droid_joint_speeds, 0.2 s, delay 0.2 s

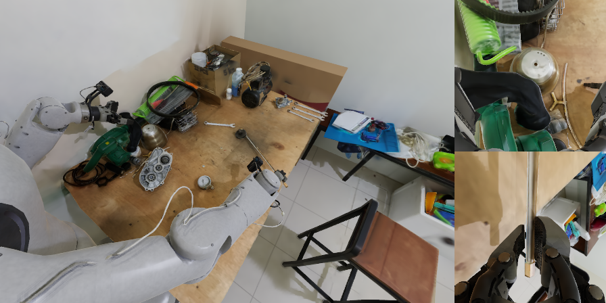R joints -19 -56 -2 -29 -72 -14 6, 659 -446 44, 70 -9 -71, 66 -30 69, 10. L joints 89 -85 -93 -126 77 -7 -63, 460 234 222, 81 -15 -56, -17 -99 1, 121. Camera 190 -482 770, 50 34 -79, 56 -83 0

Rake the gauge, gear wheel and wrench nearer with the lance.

[0.01, 0.08, -0.11, -0.05, -0.16, 0.02, -0.33, 1.00, 0.00, 0.00, 0.00, 0.00, 0.00, 0.00, 0.00, 0.00]
